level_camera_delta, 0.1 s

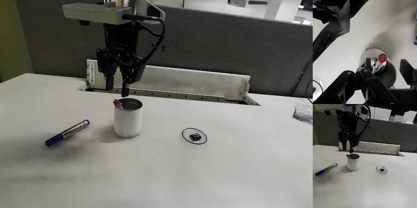R -85 160 374, -7 99 -10, -86 -1 50, 49. Camera 311, 5 45 89, 99 -11 0

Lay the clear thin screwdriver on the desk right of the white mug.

R500521502501511499501
